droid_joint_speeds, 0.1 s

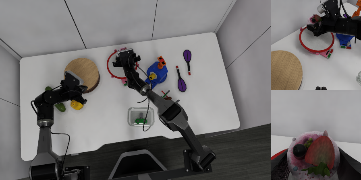R joints 37 143 -116 -72 25 83, 592 -3 125, 87 13 -47, 14 -99 -1, 58. L joints 1 90 -78 -39 61 63, 381 194 257, 38 -53 -76, -76 -65 7, 0. Camera 65 2 1257, 27 -3 -96, -13 -99 0

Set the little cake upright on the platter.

[0.00, 0.00, -0.01, 0.03, 0.01, -0.03, 0.47, 0.00, 0.00, 0.00, 0.00, 0.00, 0.00, 1.00]
